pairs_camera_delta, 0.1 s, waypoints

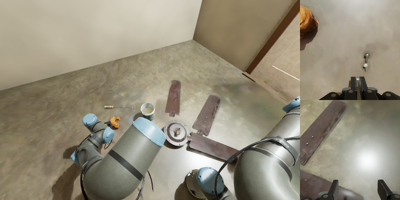R 722 134 630, 4 23 97, 100 1 -4, 64. L -342 303 917, 3 63 78, 41 71 -58, 9. Camera 944, -2 -63 -78

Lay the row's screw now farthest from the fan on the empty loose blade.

R: position x=+0 y=+1 z=-1 rotation rx=-0.1 ry=-0.2 rz=-0.2 | L: position x=+0 y=-72 z=+17 rotation rx=+0.0 ry=-0.1 rz=+0.3 grip=-9
